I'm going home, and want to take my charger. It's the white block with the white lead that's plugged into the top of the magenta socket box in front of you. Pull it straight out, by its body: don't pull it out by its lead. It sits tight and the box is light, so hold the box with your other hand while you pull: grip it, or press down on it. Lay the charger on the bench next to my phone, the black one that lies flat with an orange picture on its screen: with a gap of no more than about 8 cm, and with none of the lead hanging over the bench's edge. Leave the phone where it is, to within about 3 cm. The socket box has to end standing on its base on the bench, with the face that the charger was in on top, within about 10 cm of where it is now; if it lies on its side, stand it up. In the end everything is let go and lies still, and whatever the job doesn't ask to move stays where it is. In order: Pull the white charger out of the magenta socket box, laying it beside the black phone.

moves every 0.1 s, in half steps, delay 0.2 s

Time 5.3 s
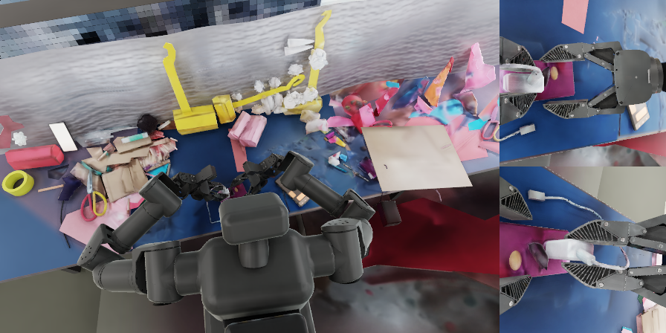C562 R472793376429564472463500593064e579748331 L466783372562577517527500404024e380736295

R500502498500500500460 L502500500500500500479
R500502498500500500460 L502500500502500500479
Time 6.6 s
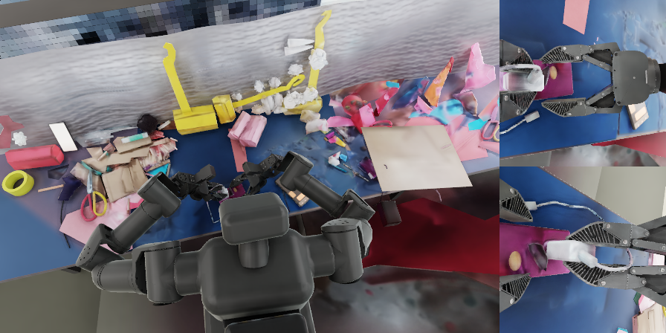C562 R471793375429564471462499593062e579749331 L465780372562577517527499404022e379735296

R502502502 L500452502496498498490
R504502502500500500533 L506452506492496494490
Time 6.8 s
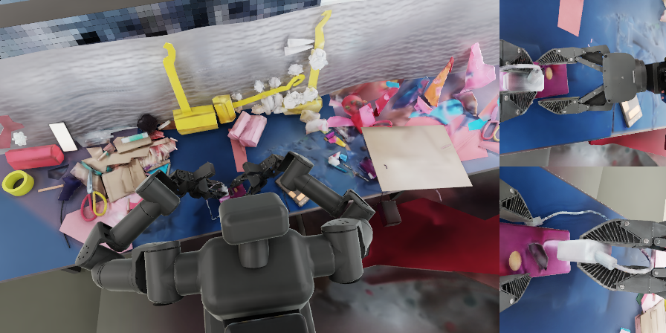C562 R472793375429564471462499593062e579748331 L465775372562577517527499404022e379734297

R504502502500500500533 L508454508488494491490
R510492505500500500530 L513462515483490489490
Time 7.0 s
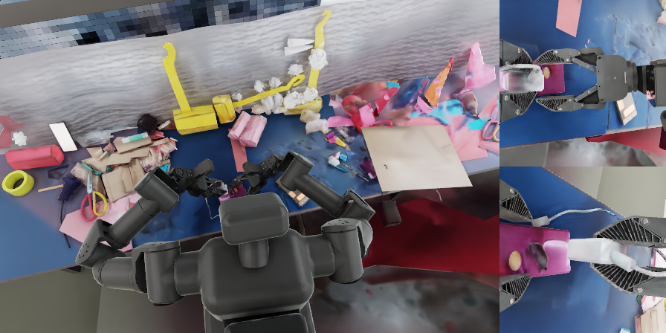C562 R472793375429564471462500593063e579748331 L466771371563576515528496404022e379734299

R514480507500500500516 L521466519479488489490
R531464516500500502506 L527474522479488489490
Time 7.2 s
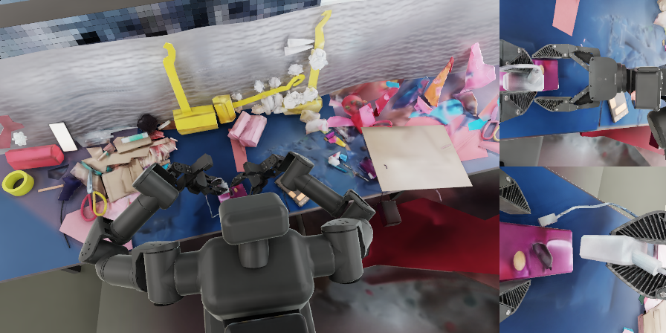C562 R473794375429564471463500593084e580748331 L467767372565575513530490405022e381735303

R545450521 L529480524481490487490
R549448527 L529484522483490487490
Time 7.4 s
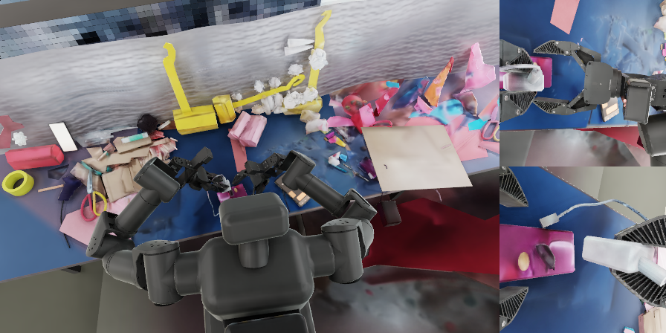C562 R475792376429564471463501593093e581747331 L469764374567574509534481408022e385736308

R549448525 L533490526483490489490
R551448523 L540492530481490489490e527490548
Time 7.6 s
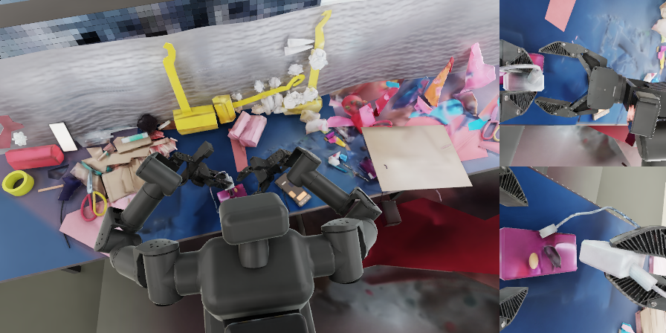C562 R480788378429564471463501593093e584746331 L472763376570571507536473411022e389738312

R551450521 L542496531481490489490e515476547
R555458515502504500500 L538498538481488491490
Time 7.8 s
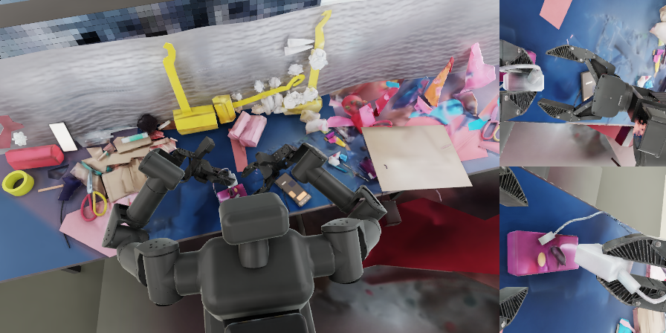C562 R485783380429564470462501593093e587743331 L476762378573568504538465414022e393739317

R562464510502510500500 L544504537479490489490
R564470504502510500500 L546508533481490489490
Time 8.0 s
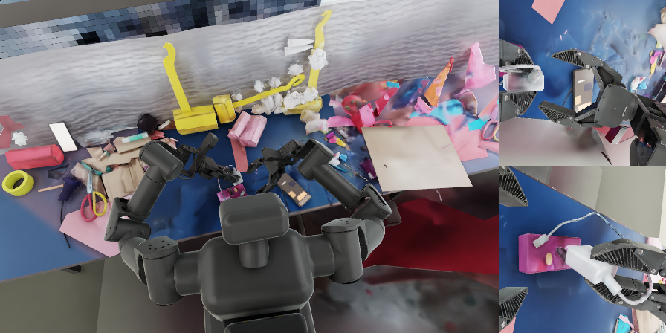C562 R491779382429564471463501593093e591741331 L480762382575566503540457419022e395737321

R566474500502510500500 L544514531481490489490
R566476498502510500500 L546520531479490489490
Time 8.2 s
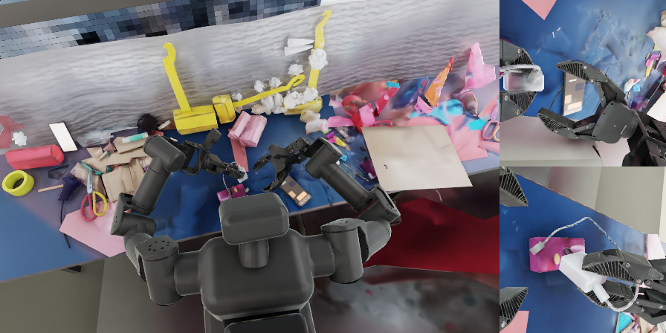C562 R497776383428564474467501594093e595739328 L485763385578563501541450424022e399737325

R568478498500510500500 L546522533479490489490
R568478498500510502500 L544528529479490489490e527494522
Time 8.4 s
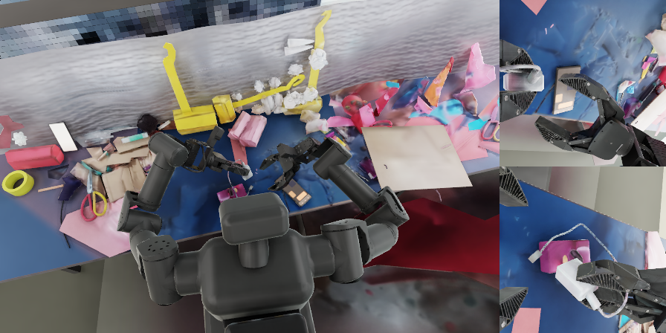C562 R504773383427564477470500596093e600736325 L490765389580560500542443429022e404738328

R568478498502512500500 L540534528481490489490e519492519
R568478496502512500500 L534542528481490491490
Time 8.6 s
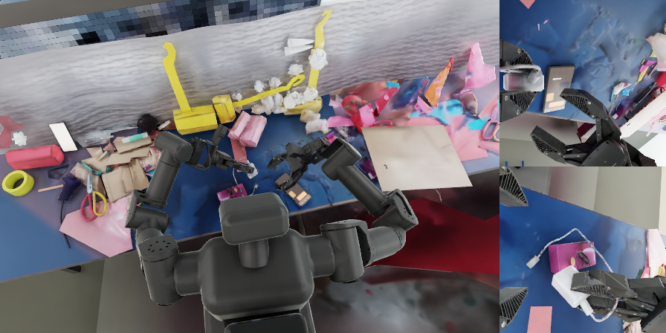C562 R511771383426564480474501597093e605733321 L495767392583556498542436435022e408738331

R566478496502510500500 L533544520481492491490
R568480498500510500500 L529548518482492491490
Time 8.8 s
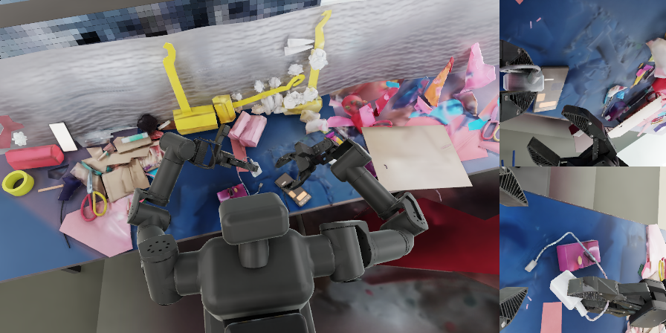C562 R518769383425564483479500598093e610730317 L499771395585553498542430442022e410738333

R562480498500510500500 L523546515486492493490e509492513
R540488498500506500500 L516530507490496495490e497486510
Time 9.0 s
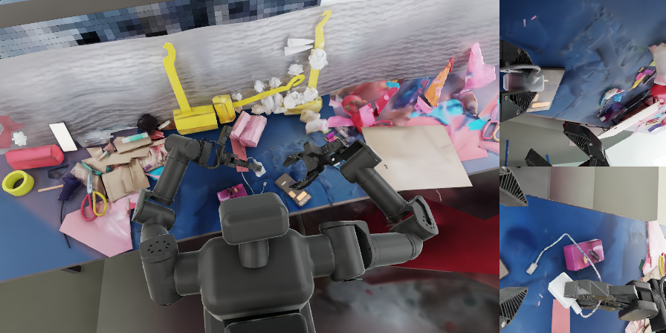C562 R525767382424564486482500598093e614726313 L502776397587550497541425448022e414738334

R514496497 L502534506494498500490
R500498498 L502532506
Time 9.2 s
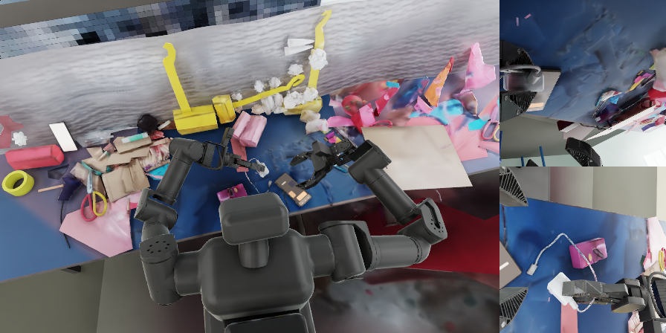C562 R531765382424564489486500599093e616722310 L505779398588547497540422452022e415738335

R500496500 L506534502496498498490
R500496500 L506526502
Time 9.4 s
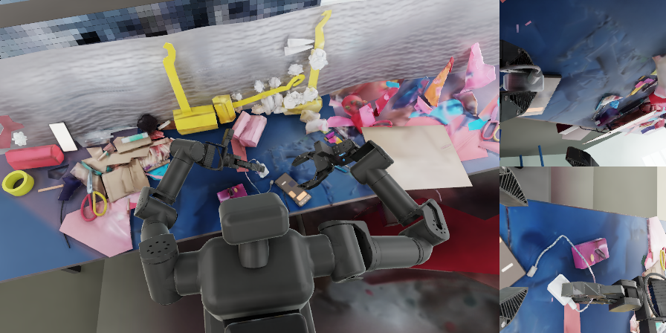C562 R532765382424564489486501599093e617722309 L505783399588547497540421453022e415737335

R498496500 L504522500496500498490
R498494500 L504518500
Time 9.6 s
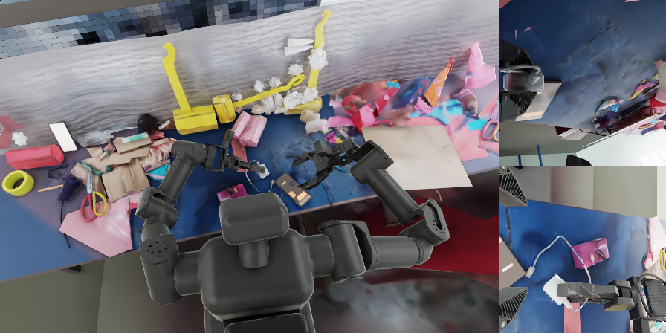C562 R532765382424564489486501599093e617722309 L506786400589546497540420455022e416738336

R498496500 L504510502
L502508500e494492504
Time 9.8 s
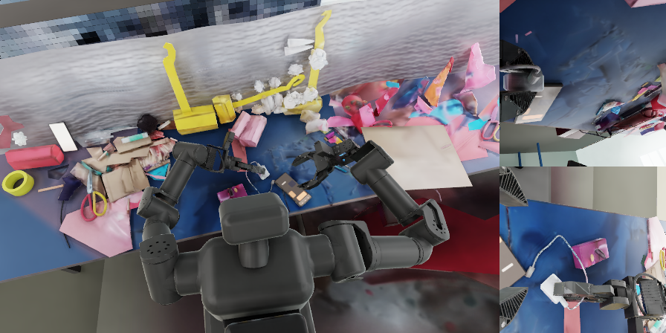C562 R532765382424564489486501599093e617722309 L506788400589545496539419455022e417738336

L500510500e492492504
L494518502
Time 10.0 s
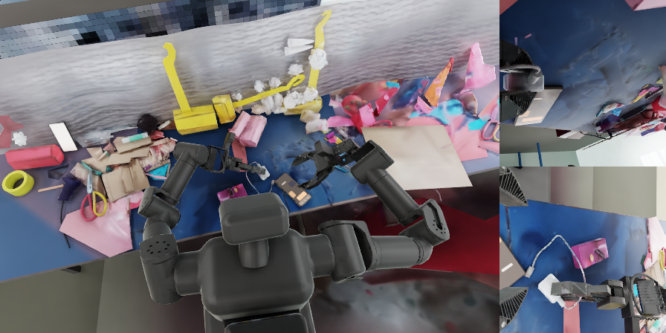C562 R532765382424564489486501599093e617722309 L507789400589545496539419456022e417737336

L496514500
L498506500
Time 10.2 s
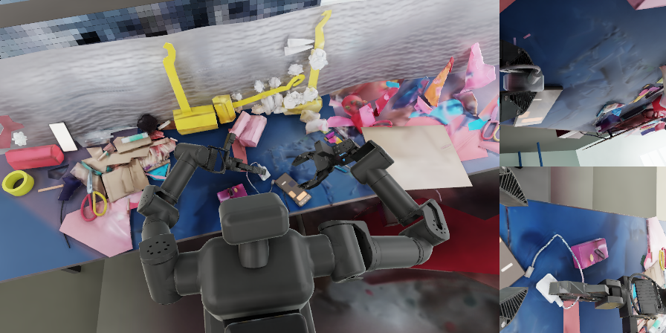C562 R532765382424564489486501599093e617722309 L507790400589545496539419455022e417737336

hold
hold
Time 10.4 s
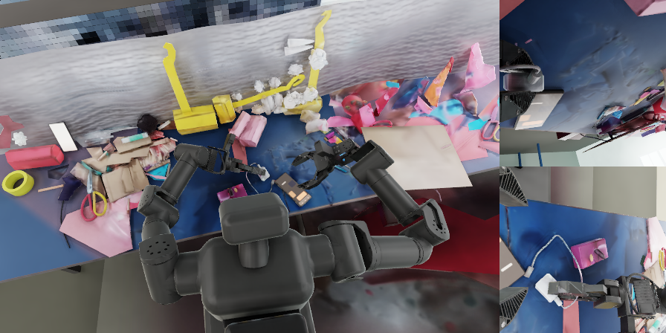C562 R532765382424564489486500599093e617722309 L506791400589545496539419455022e417737336

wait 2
L502494496498498500516
L504486494498498500516
L496486496500500498514
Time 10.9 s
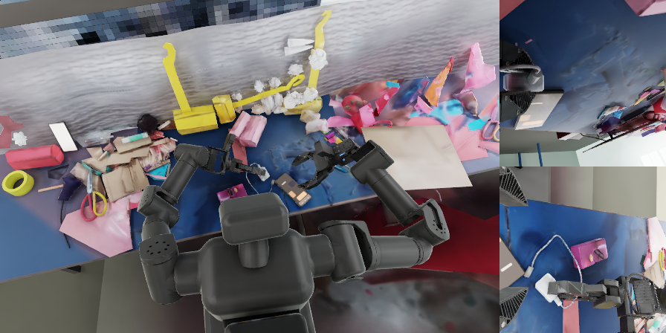C562 R532765382424564489486500599093e617722309 L506791400589545496539419456022e417737336

L484492499500500500506
L464500502
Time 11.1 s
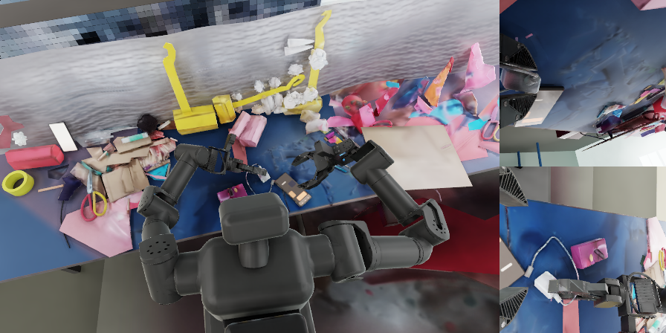C562 R532765382424564489486500599093e617722309 L507789399589545496539419456035e416737336

L450498503
L440498506
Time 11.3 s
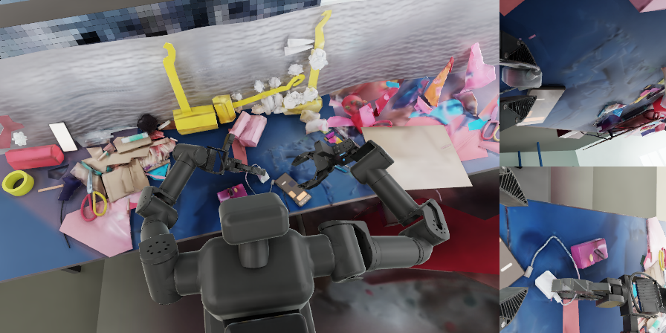C562 R532765382424564489486500599093e617722309 L505790399589545496539419456037e415737336

L442498505
L442498505
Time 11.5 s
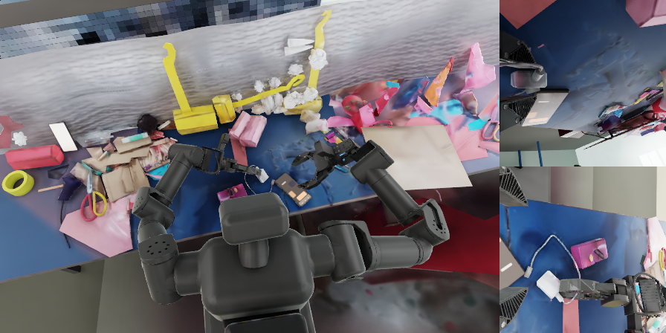C562 R532765382424564489486500599093e617722309 L500789399589545496539419457037e412736335

L442496503
L442494505
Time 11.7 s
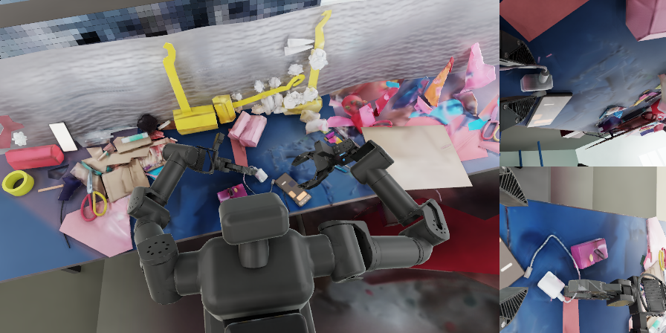C562 R532765382424564489486500599093e617722309 L494789399589545496539419457037e409735334

L442494505
L444478505502500500511
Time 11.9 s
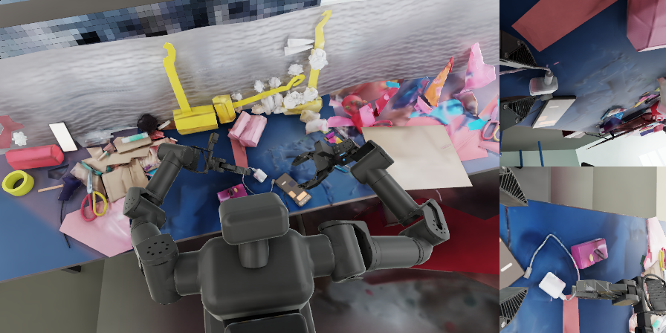C562 R532765382424564489486500599093e617722309 L488789399589545496539419457037e406733334

L444464505502500500511
L454442505502500502519
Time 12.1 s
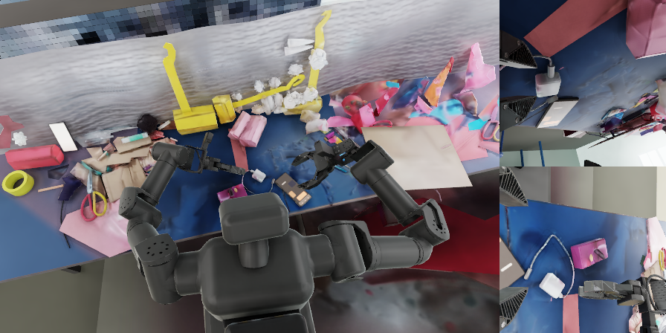C562 R532765382424564489486500599093e617722309 L482787400589545496539419456038e403732333

L464430504500498502514
L482450505502500500509
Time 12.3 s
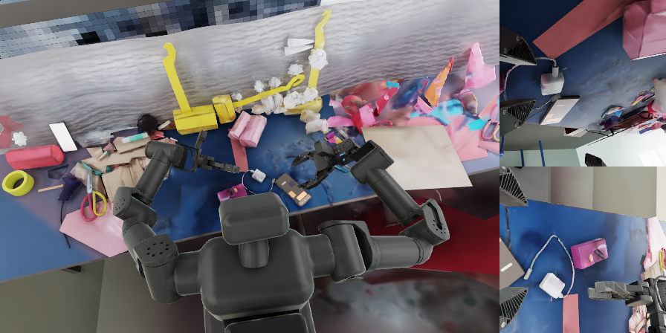C562 R532765382424564489486500599093e617722309 L477783400589545496539419456047e400729332

L492484506
hold
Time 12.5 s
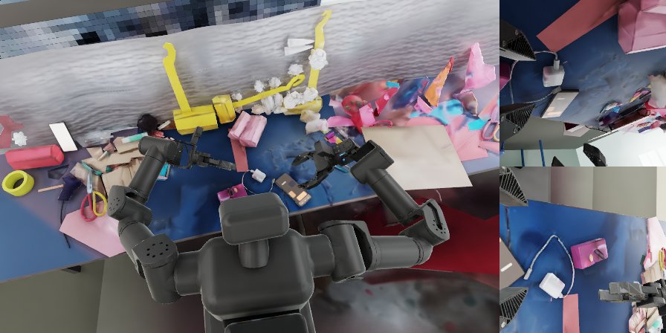C562 R532765382424564489486500599093e617722309 L474777400589545496539419456056e397727332

hold
hold
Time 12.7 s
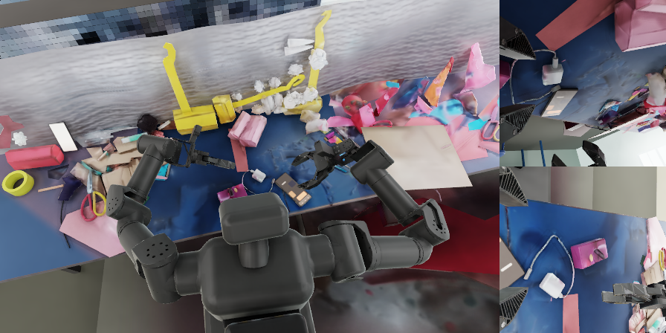C562 R532765382424564489486500599093e617722309 L474776400589545496539419456058e397726332

hold
hold
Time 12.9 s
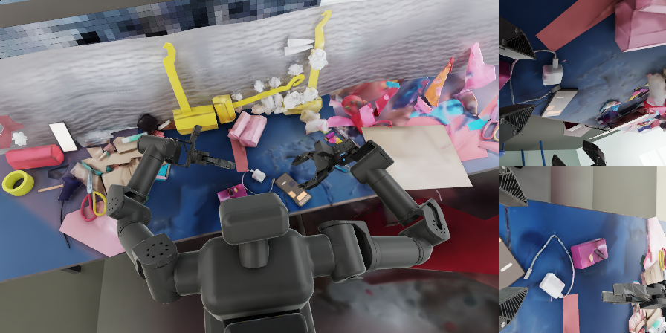C562 R532765382424564489486500599093e617722309 L474776400589545496539419456058e397726332

hold
hold
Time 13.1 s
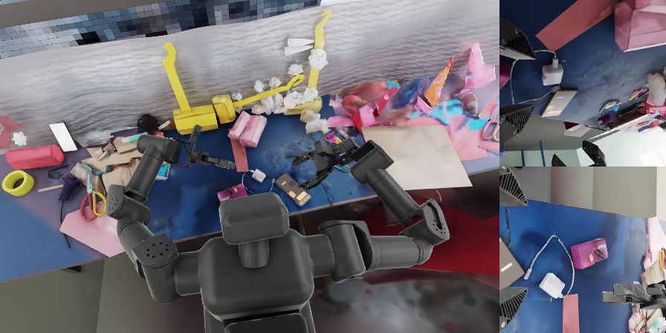C562 R532765382424564489486500599093e617722309 L474776400589545496539419456058e397726332

hold
hold
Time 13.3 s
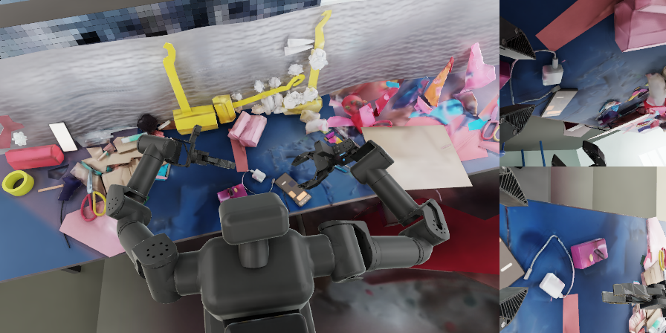C562 R532765382424564489486500599093e617722309 L474776400589545496539419456058e397726332

hold
hold
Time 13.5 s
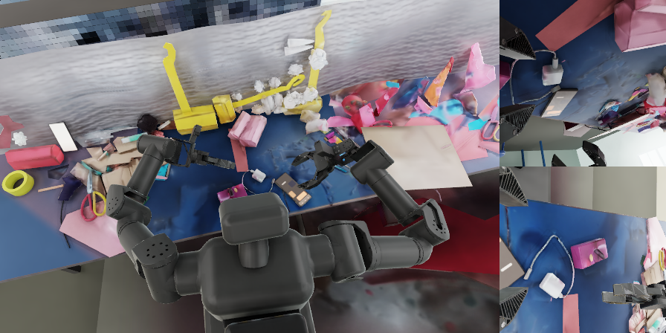C562 R532765382424564489486500599093e617722309 L474776400589545496539419456058e397726332

hold
hold
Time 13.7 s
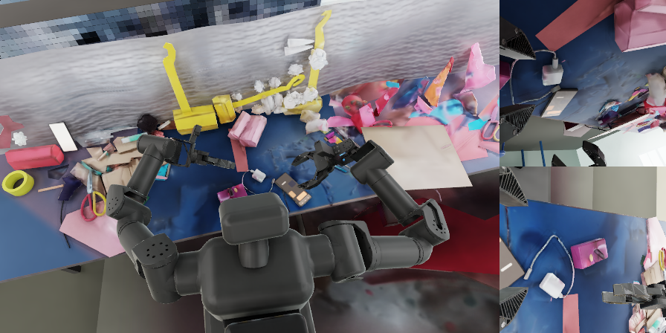C562 R532765382424564489486500599093e617722309 L474776400589545496539419456058e397726332

hold
hold
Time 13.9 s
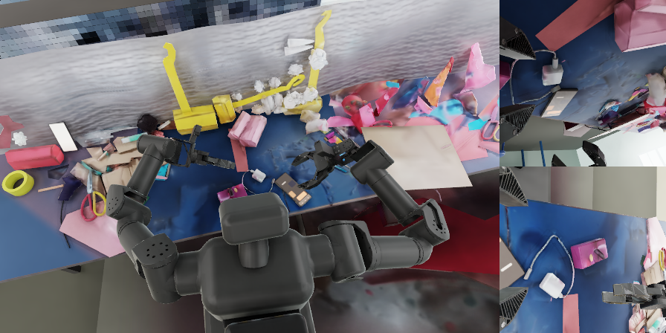C562 R532765382424564489486500599093e617722309 L474776400589545496539419456058e397726332

done
